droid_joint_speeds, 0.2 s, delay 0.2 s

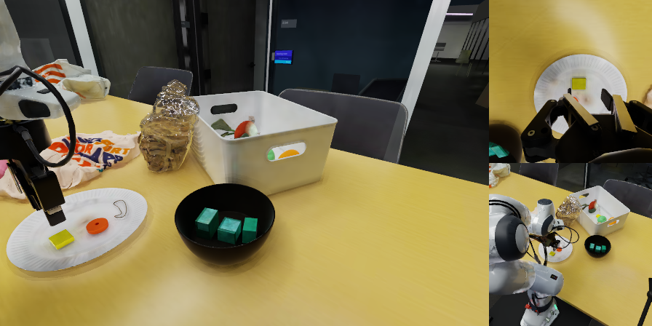R joints 5 -31 19 -169 16 138 17, 295 112 65, -1 1 -100, 14 99 1, 59. Camera 170 -333 332, 78 42 -47, 48 -88 1

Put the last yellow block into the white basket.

[0.00, 0.01, 0.00, 0.01, 0.00, 0.01, 0.00, 0.33]
